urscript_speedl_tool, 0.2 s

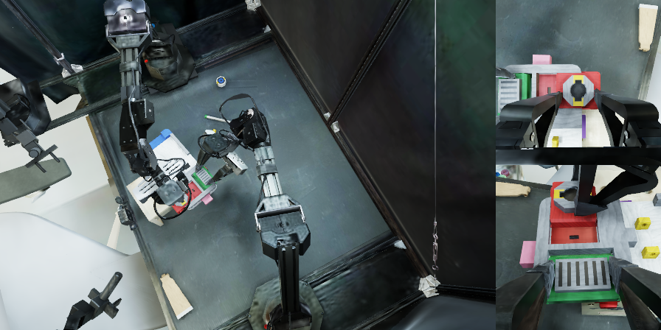R -122 863 240, -65 48 -59, -66 1 75, 43. L -190 864 183, 29 89 -35, -76 -1 -65, 40. Camera 1037, 0 95 30, 100 0 0

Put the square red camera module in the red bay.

speedl(in_tool([0.000, 0.000, 0.000, 0.00, 0.00, 0.00]), a=5) # right
rq_move(255) # right
speedl(in_tool([0.003, -0.015, 0.000, 0.00, 0.00, 0.00]), a=5) # left
rq_move(255) # left
